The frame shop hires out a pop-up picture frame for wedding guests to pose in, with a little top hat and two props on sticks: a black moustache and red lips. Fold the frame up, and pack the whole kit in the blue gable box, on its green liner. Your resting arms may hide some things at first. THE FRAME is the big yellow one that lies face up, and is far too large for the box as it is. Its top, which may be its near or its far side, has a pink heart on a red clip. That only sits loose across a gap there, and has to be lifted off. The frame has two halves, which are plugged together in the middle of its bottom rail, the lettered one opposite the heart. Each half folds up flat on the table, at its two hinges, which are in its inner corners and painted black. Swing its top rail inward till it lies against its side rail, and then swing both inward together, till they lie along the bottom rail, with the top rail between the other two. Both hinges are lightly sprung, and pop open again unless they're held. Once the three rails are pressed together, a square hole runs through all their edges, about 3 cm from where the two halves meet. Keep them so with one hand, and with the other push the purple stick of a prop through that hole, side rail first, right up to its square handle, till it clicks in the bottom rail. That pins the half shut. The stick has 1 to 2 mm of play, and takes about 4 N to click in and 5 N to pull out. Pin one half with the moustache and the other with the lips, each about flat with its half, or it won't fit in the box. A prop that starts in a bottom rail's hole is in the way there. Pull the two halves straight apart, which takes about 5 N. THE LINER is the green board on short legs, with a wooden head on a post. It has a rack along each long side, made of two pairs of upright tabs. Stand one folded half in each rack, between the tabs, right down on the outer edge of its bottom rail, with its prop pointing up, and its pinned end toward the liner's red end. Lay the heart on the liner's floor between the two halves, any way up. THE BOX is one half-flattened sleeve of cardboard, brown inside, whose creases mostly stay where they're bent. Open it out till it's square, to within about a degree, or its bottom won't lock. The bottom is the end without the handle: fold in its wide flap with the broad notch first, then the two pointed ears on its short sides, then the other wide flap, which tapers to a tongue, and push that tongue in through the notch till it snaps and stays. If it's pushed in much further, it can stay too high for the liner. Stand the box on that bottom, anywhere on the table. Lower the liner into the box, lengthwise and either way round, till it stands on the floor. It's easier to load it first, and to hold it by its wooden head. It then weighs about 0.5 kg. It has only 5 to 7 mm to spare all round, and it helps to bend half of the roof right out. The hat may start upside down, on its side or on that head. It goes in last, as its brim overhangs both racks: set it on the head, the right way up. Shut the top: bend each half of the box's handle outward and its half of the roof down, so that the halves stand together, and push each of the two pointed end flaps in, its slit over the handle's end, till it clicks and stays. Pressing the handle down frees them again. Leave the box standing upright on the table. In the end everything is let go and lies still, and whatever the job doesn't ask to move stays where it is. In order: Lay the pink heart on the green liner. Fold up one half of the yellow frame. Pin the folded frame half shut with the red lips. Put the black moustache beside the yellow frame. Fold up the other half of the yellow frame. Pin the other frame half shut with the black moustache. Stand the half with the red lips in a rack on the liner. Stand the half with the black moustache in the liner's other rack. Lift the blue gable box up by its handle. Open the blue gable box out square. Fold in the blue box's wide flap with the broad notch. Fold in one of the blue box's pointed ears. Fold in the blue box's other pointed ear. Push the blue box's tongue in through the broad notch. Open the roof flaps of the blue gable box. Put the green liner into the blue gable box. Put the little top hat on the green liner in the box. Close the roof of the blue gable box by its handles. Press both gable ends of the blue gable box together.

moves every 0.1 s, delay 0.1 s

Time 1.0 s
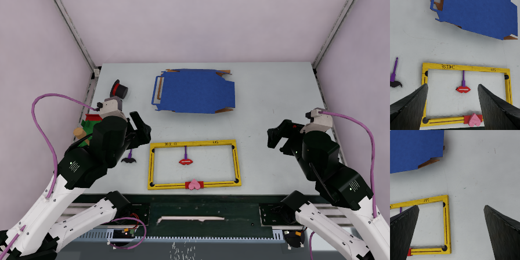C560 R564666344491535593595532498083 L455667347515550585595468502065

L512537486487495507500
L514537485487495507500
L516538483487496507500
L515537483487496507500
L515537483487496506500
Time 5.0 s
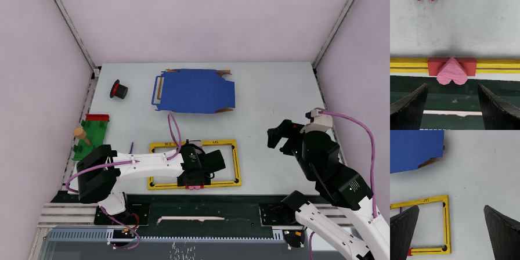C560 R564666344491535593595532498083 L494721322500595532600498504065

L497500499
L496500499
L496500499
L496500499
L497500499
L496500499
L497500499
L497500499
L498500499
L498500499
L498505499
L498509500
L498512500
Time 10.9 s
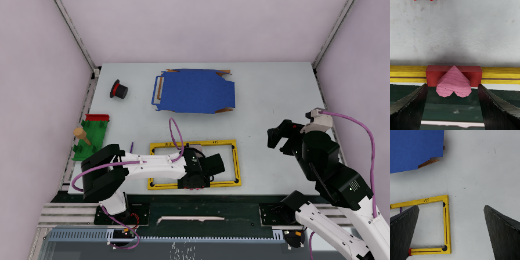C560 R564666344491535593595532498083 L493728321498595532600500504065

hold
hold
L499501500500500500494
L499501500500500500494
L499500500499500500488
L500499500500500500488
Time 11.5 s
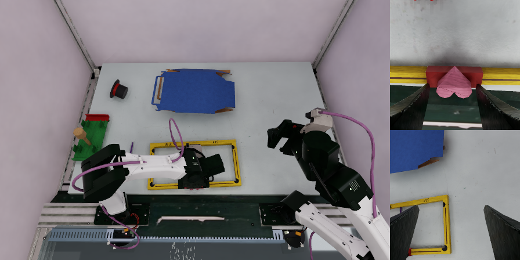C560 R564666344491535593595532498083 L493728321498595532600500504057

L501499500500500500488
L501499500500501500488
L501499500500500500488
L501499500500500500488
L501499500500500500488
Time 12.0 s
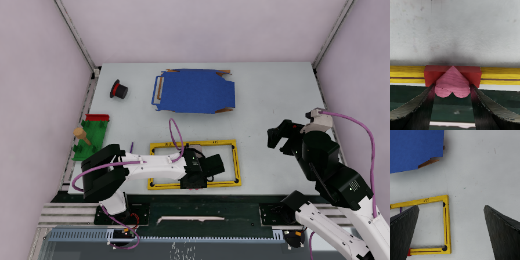C560 R564666344491535593595532498083 L493728321498595531600500504045

L501499501500500500494
L500499501500500500494
L501499500500500500494
L501499500500500500504
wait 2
L500489500
L500479500
L485468510500494499500
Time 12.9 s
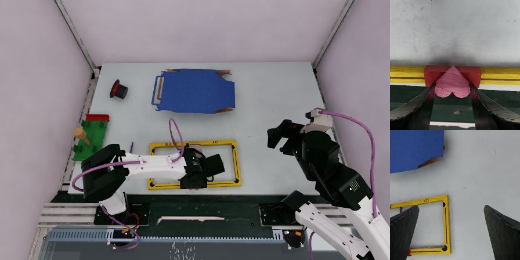C560 R564666344491535593595532498083 L493728321498595531600501504045

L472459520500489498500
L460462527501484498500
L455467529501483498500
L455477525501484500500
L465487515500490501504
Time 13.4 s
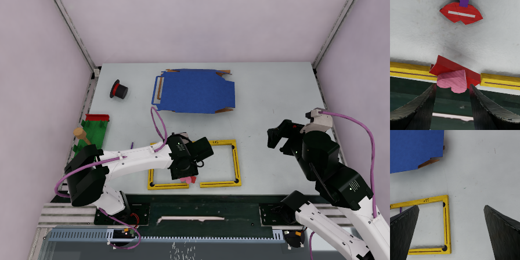C560 R564666344491535593595532498083 L482717331495595531597498523039

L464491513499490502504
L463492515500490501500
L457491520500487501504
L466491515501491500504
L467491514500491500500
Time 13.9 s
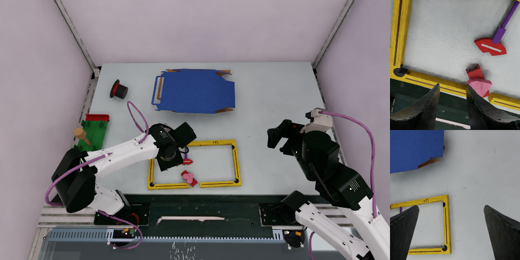C560 R564666344491535593595532498083 L468715338488595529592499540030

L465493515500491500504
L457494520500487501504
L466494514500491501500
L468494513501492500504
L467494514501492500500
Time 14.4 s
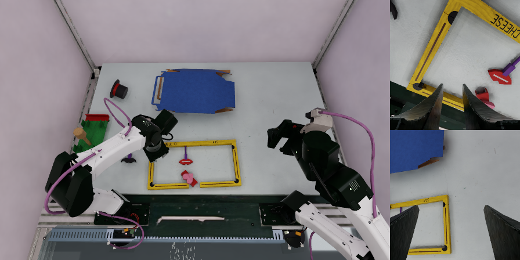C560 R564666344491535593595532498083 L456715345483595526584500554022

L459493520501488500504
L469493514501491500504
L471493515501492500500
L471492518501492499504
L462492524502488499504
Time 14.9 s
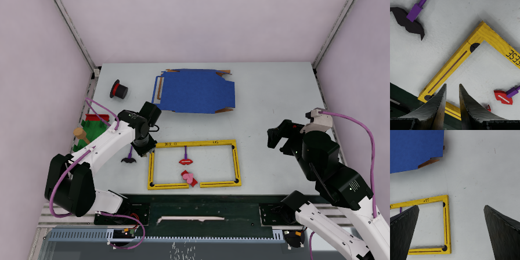C560 R564666344491535593595532498083 L444715350479595522576502565014

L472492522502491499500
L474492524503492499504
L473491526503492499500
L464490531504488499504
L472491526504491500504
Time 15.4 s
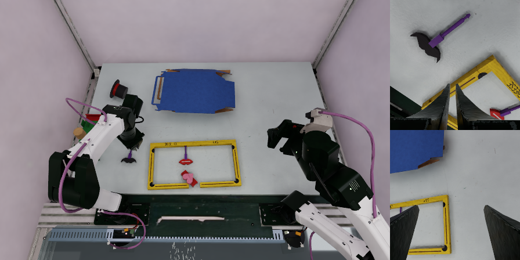C560 R564666344491535593595532498083 L431715357476596516563503577006

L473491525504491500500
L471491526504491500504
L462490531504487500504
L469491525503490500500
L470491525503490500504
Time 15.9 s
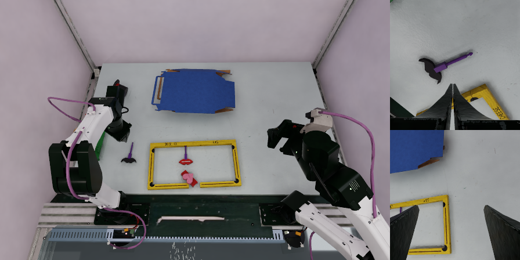C560 R564666344491535593595532498083 L419714364473596513550503587000

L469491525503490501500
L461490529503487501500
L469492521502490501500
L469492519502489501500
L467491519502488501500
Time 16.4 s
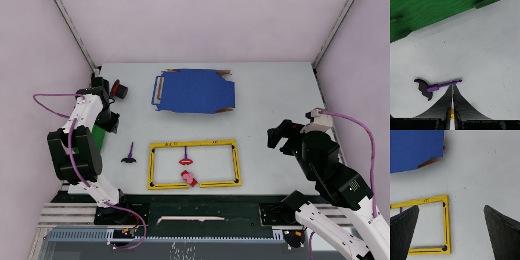C560 R564666344491535593595532498083 L408714372472595510539502592000

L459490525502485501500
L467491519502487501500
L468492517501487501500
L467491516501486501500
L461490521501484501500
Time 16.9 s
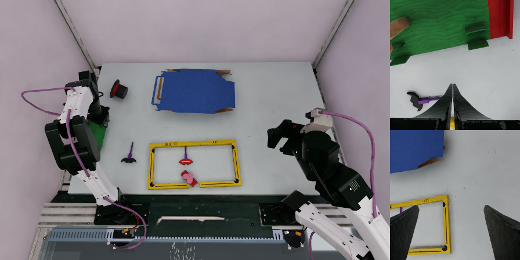C560 R564666344491535593595532498083 L397713380471595507525501597000

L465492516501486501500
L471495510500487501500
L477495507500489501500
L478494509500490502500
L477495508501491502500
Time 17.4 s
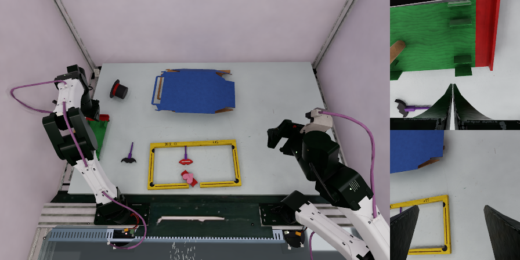C560 R564666344491535593595532498083 L387713387471596503512500599000

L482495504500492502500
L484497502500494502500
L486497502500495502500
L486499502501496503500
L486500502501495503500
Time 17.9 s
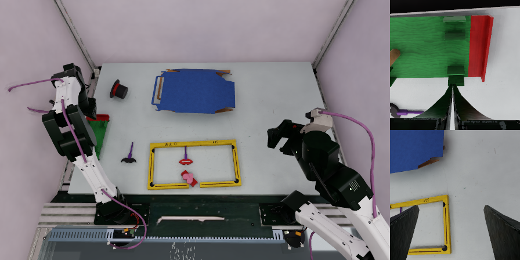C560 R564666344491535593595532498083 L384715389471596501507501600000

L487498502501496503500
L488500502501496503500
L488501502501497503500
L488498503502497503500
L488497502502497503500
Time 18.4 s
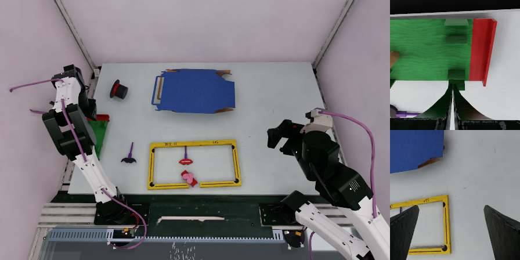C560 R564666344491535593595532498083 L384716389472596500506502600000

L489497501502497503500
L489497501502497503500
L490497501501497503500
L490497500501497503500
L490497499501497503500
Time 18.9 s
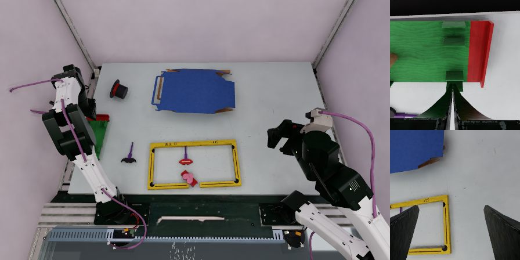C560 R564666344491535593595532498083 L383716389471596501505501600000

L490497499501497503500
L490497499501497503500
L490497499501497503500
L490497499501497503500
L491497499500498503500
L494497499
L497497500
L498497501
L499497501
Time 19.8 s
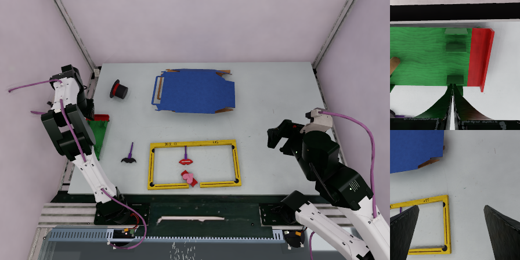C560 R564666344491535593595532498083 L381716389469595500504501600000

L499497501
L499497501
L499497501
L499497501
L499497501
L499497501
L499497501
L500497501
L514485494500503499540
L527473486500505498540
L540475479499508497538
L549478474500510496509
L554486472500512495505
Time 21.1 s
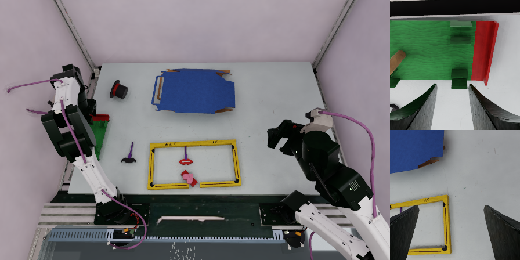C560 R564666344491535593595532498083 L387712385469595501508502600045

L542493479500509495500
L541498480500509494500
L542500481500509494500
L548500476500510493500
L541496484502509494500
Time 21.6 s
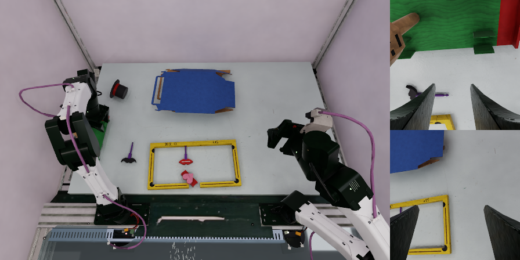C560 R564666344491535593595532498083 L403713375473596498520507598045

L542496485503509494500
L543498484503508493500
L548501478501509493500
L540499483502507493500
L542499484502508493500
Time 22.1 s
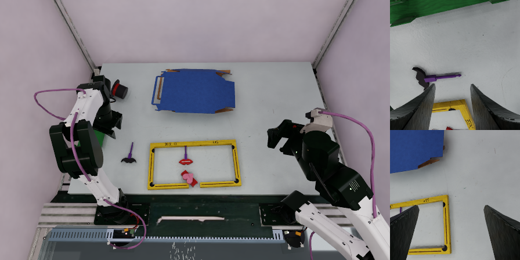C560 R564666344491535593595532498083 L416714369477597501531507595045

L542500482502507493500
L547502477501508493500
L540500480501507493500
L541500481501507493500
L542501480500507492500
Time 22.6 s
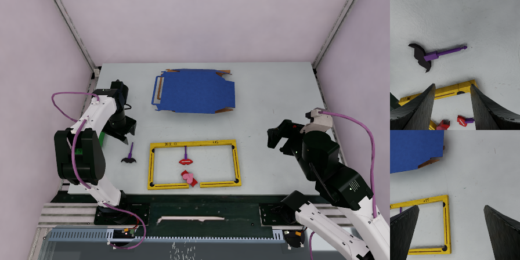C560 R564666344491535593595532498083 L428715364480598502540506591045

L547503475499508492500
L541502478500507492500
L540501477500507492500
L541501477500507492500
L545503474499508492500
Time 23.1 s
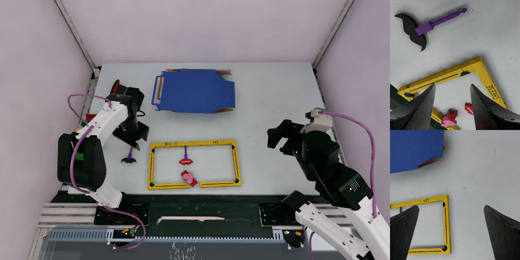C560 R564666344491535593595532498083 L440717358484599503548505587045

L540502477499507493500
L539502476498506493500
L540502476498506492500
L545503472498507492500
L538502475498506492500
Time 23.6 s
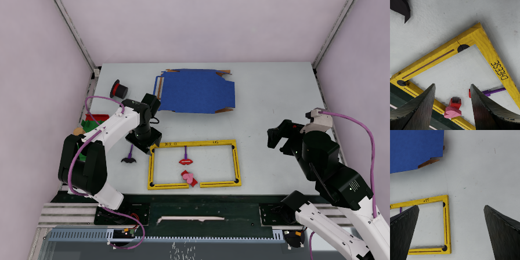C560 R564666344491535593595532498083 L455718351488599504558504581045

L538502475498506492500
L538502475498506492500
L542502472497507492500
L537502473497506493500
L532504476496505494500
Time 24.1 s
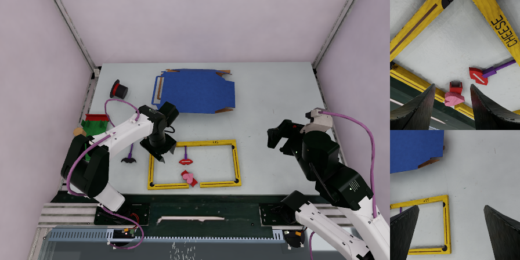C560 R564666344491535593595532498083 L469719344494600505567501574045

L526505479496504495500
L524507480496504495500
L522508481495504496500
L517507483495502496500
L513508485495502497500
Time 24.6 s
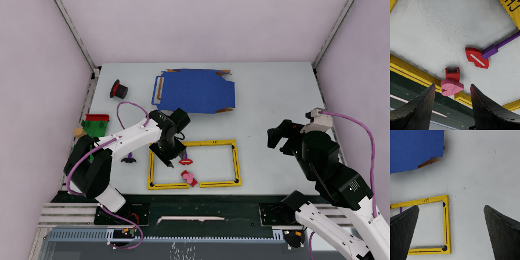C560 R564666344491535593595532498083 L476720340497600505570499571045

L512508486495501497500
L511510485495502498500
L510511485495502498500
L509510485495502498500
L506511486495502498500
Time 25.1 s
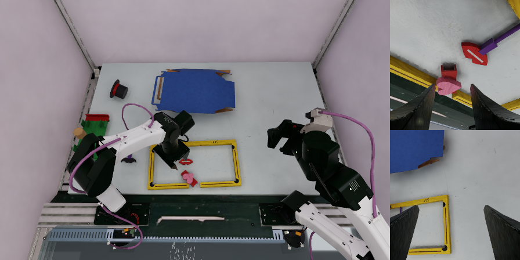C560 R564666344491535593595532498083 L479721339498600505571498571045

L504512487495501498500
L503511487495501499500
L503509487495501499500
L503506488495501499500
L502505487495502499500
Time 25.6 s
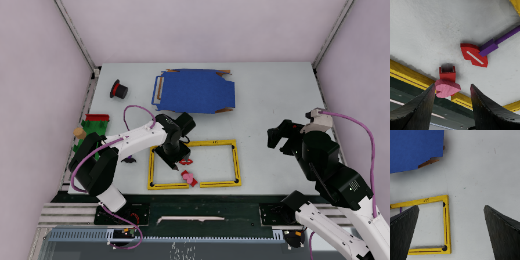C560 R564666344491535593595532498083 L480723339498600504570498571045

L502505487495502499500
L502505487495502499500
L502505487495502499500
L502505488495502499500
L502505487495502499500
L502505489496502499500
L501504490497501499500
L501504491497501499500
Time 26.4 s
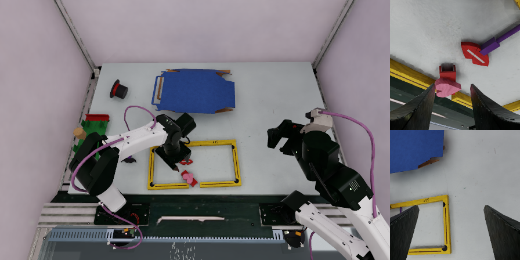C560 R564666344491535593595532498083 L480724338499600503571499571045

L501503491497501499500
L501503491497501499500
L501503491497501499500
L501503491497501499500
L501502492497501499500
L501502492497501499500
L501502493
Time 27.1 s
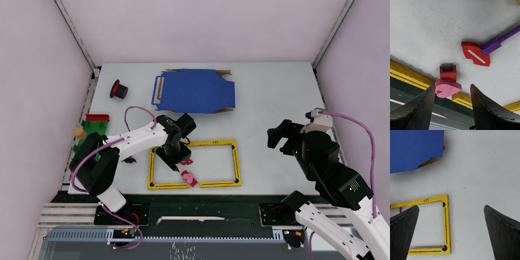C560 R564666344491535593595532498083 L480724338499600503571498571045

L500502494
L500502494
L500501494
L500501495
L501501495
L501501495
L501501495
L500501495
L500501495
L500501495
L500501496
L500500496
L500500497
L500500497
L500500497
L500500497
L500500497
L500500497
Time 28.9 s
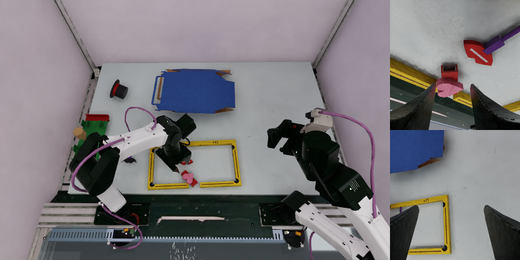C560 R564666344491535593595532498083 L480724337500600502571499570045

L500500497
L500500498
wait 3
L499506500
L499512499
L499515499
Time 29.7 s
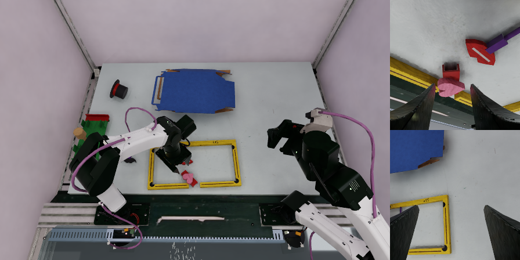C560 R564666344491535593595532498083 L480726336500600501571500570045

L501511501
L502510503
L502510503500499500500
L501513501
L501511501
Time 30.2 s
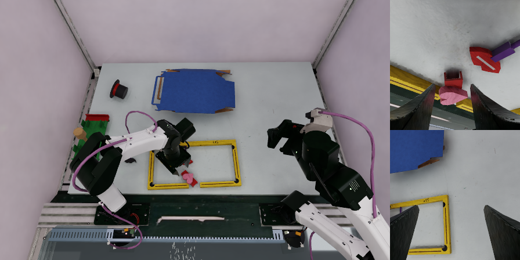C560 R564666344491535593595532498083 L480729336500600501571500570045

L501511501
L501509502
L501509501
L501508501
L501506501
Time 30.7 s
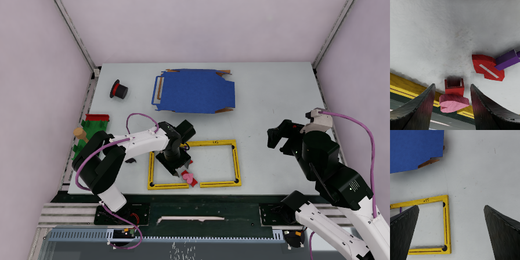C560 R564666344491535593595532498083 L480732335500600501571500570045

L501504501
L501503501
L500503501
L500503501
L500503501
L500503500
L500503500
L500503500
L500502501
L500502500
L500502500
hold
L500502501
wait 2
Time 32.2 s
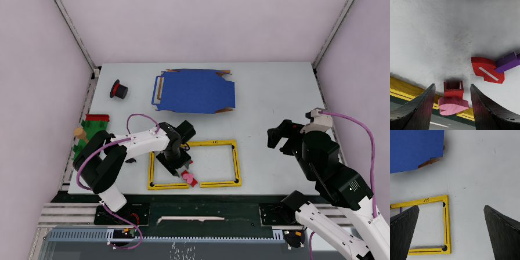C560 R564666344491535593595532498083 L480733336500600501571500570045

hold
hold
hold
hold
L501500500500500499460
L501499500500500499460
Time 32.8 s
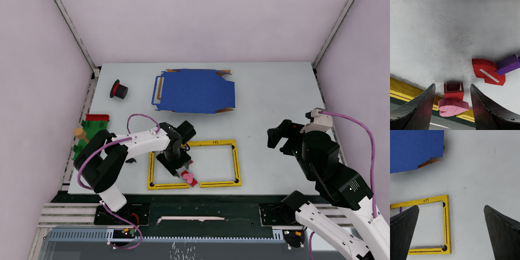C560 R564666344491535593595532498083 L480733336499600500571500570034

L501499500500500500466
L500500500500500500475
L500500500500500500475
L500499500500500500475
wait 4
L500488500
L500477500
L500466500
L501456501
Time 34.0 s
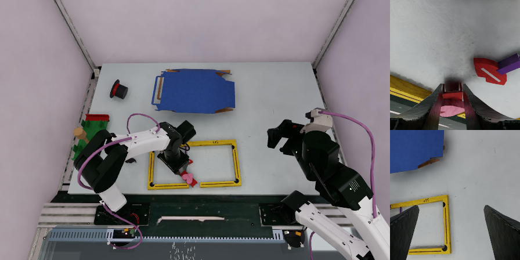C560 R564666344491535593595532498083 L480731335498600499571502571025

L500463501
L499473499
L497485498
L498489498
L500489500
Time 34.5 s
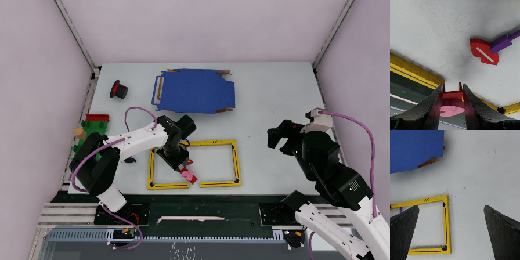C560 R564666344491535593595532498083 L480724335498600499571502571025

L501489501
L502489501
L502489502502500498490
L502489502502500498490
L502489502502500498490
L502489502502500498490
L502489502502500498490
L502489503502500498490
L490485510502503498490
L478482517503505498490
